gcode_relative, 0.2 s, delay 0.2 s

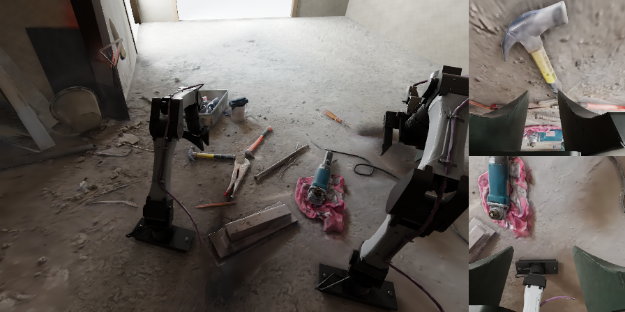R 273 -359 318, 46 0 -89, -2 -100 -1, 87. L 431 325 71, -3 -5 -100, 99 -16 -2, 42. Camera -381 -52 790, 72 21 -66, 27 -96 0

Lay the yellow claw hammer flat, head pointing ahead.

T2 G91 G1 X0.4 Y0.7 Z1.6 A0.3 B0.0 C2.6 S40.9
